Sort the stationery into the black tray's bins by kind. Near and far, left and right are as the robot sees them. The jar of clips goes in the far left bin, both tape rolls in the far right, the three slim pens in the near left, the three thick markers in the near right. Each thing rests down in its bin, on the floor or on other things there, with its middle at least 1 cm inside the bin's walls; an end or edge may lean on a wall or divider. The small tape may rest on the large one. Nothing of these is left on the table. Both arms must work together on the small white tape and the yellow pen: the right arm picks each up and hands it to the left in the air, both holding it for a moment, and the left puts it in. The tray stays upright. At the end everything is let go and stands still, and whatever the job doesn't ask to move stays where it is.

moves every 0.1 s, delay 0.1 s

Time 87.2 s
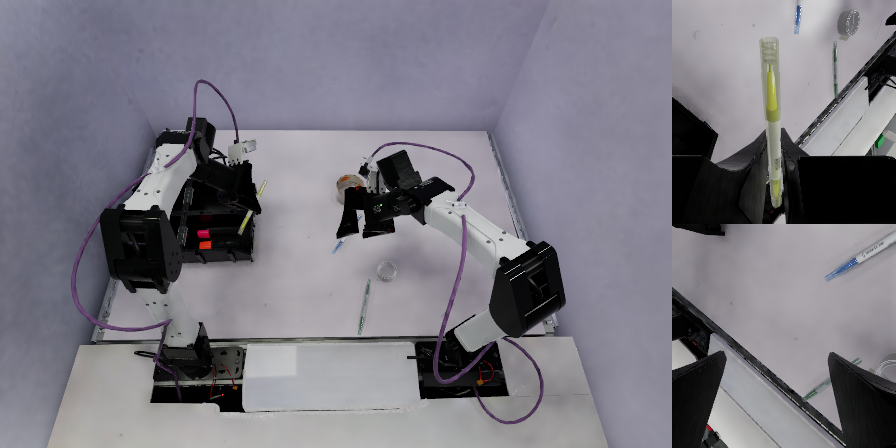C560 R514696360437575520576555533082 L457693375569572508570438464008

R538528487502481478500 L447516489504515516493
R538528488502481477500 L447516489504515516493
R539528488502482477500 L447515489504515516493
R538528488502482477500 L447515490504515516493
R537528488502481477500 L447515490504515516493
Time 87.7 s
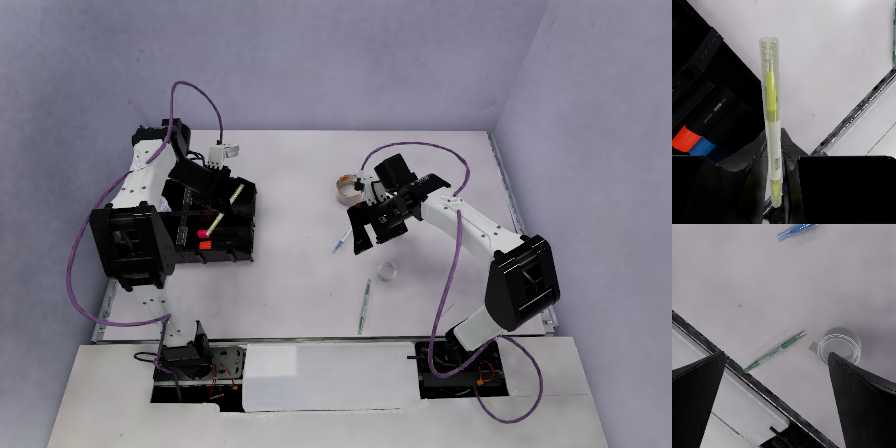C560 R526705356455588512576531556082 L438696375556582508573456448008

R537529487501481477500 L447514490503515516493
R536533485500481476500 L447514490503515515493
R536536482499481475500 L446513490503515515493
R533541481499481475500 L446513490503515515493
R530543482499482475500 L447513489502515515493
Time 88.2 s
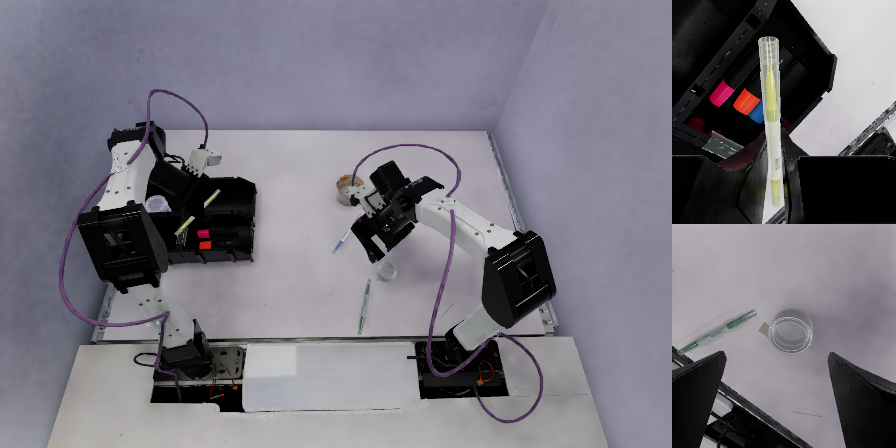C560 R535712356474596512566509575082 L420699375544589511571473435008

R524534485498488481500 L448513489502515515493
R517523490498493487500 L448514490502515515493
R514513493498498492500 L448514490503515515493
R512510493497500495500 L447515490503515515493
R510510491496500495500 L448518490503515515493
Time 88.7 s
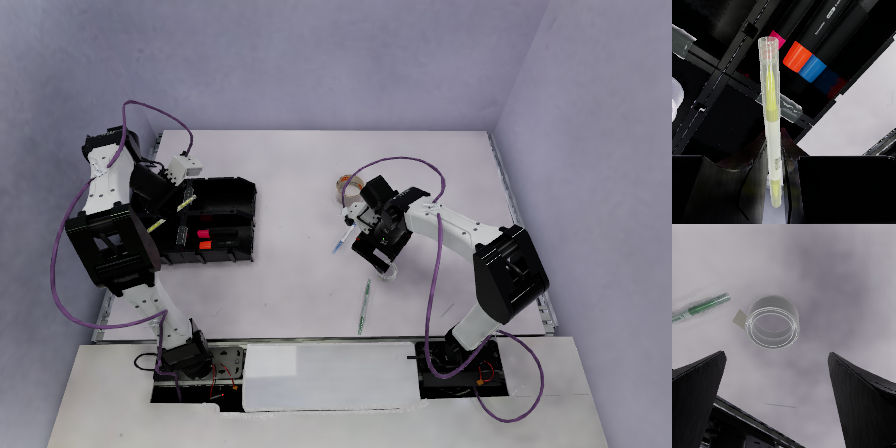C560 R538718354485598511558500582082 L402702374531594514565490424008

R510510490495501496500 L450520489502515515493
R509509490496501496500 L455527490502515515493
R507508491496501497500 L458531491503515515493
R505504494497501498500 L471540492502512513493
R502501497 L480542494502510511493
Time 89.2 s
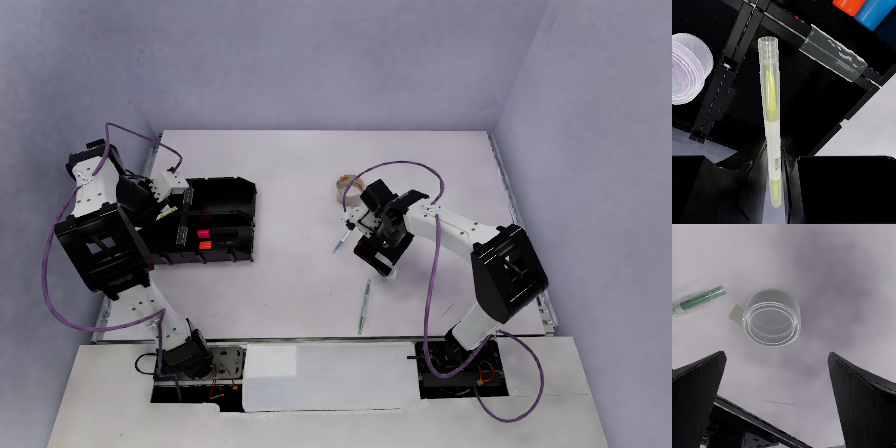C560 R540721352488599509558500582082 L388712371521597516554502416008

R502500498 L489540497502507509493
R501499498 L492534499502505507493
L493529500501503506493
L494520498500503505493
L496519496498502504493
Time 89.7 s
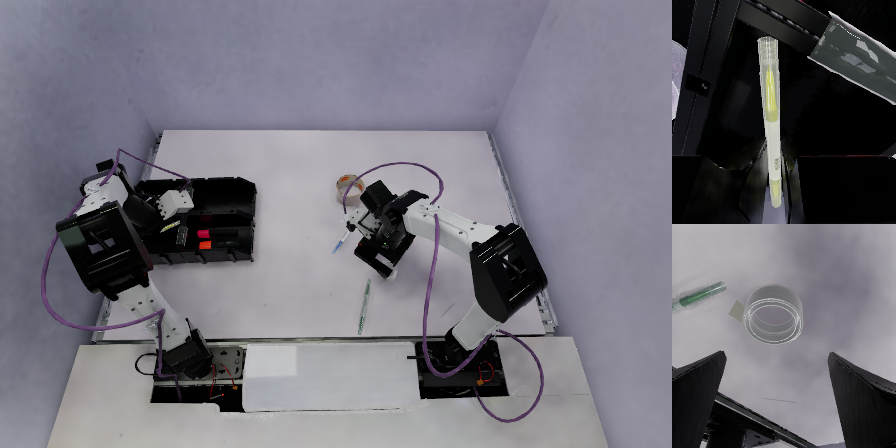C560 R541721351489599507558501582082 L386723372516597519550509414008

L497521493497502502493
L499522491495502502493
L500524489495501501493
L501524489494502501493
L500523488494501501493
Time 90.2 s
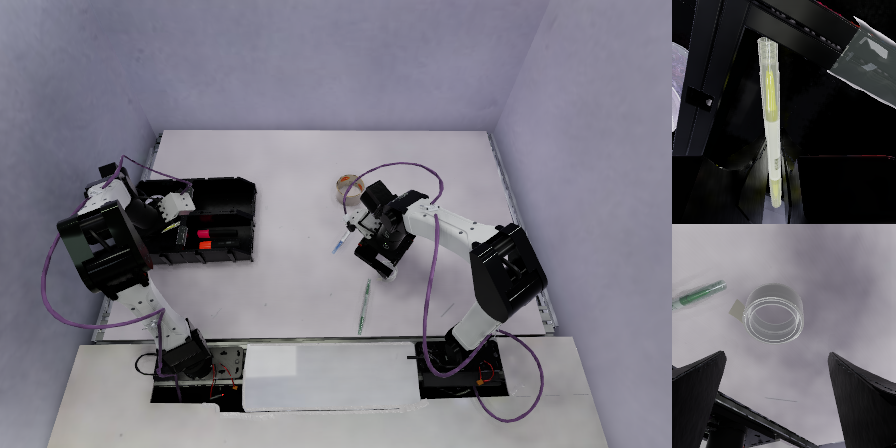C560 R541721351489599507558501582082 L385727373515596522550512414008

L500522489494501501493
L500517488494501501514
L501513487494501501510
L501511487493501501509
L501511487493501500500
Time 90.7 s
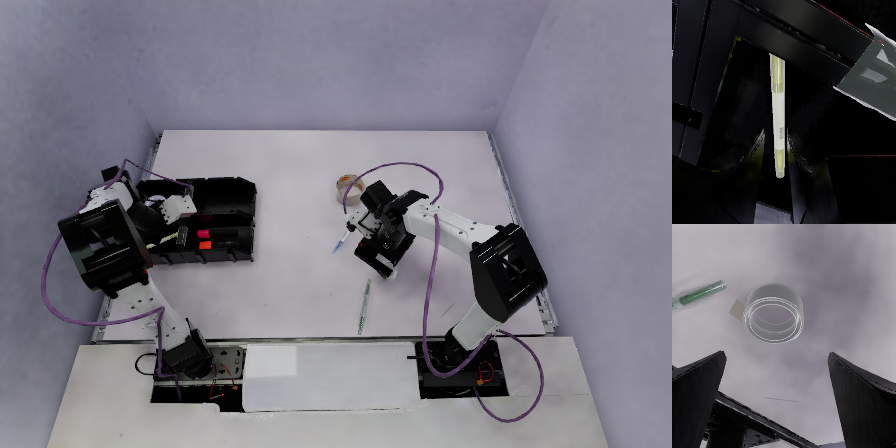C560 R541721351489599507558501582082 L385729374515596522550512414018

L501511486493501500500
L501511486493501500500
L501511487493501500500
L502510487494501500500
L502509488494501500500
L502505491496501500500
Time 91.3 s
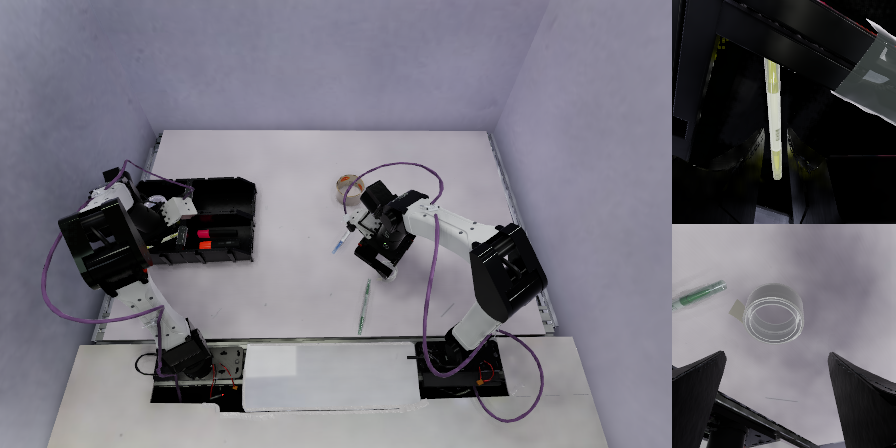C560 R541721351489599507558501582082 L385731372514597519549509413018

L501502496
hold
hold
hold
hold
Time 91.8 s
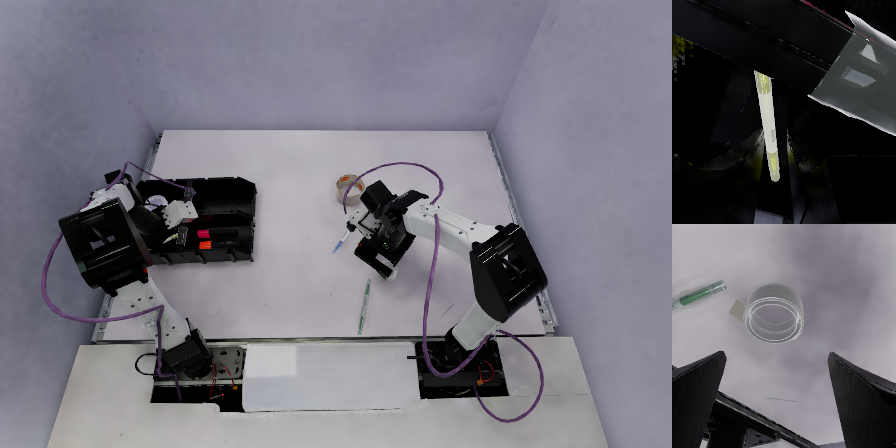C560 R541721351489599507558501582082 L385731370514598517549508413018

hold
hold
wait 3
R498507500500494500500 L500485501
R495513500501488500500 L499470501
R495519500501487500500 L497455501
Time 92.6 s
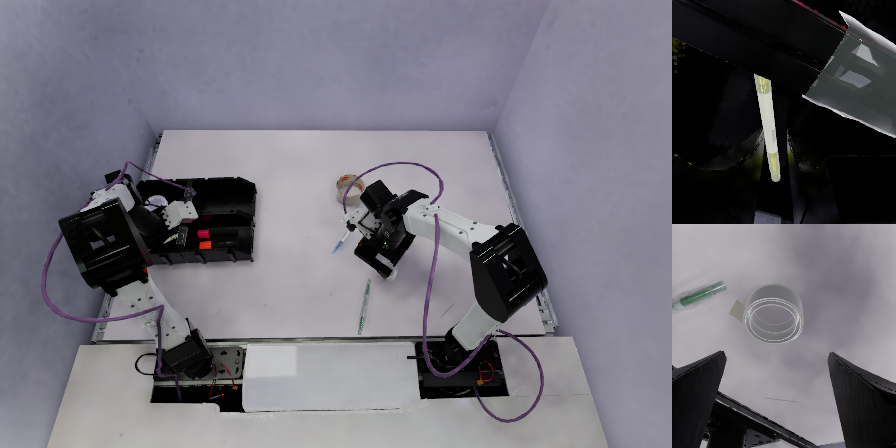C560 R540721352489599507557500582082 L385731369515598515549506413018

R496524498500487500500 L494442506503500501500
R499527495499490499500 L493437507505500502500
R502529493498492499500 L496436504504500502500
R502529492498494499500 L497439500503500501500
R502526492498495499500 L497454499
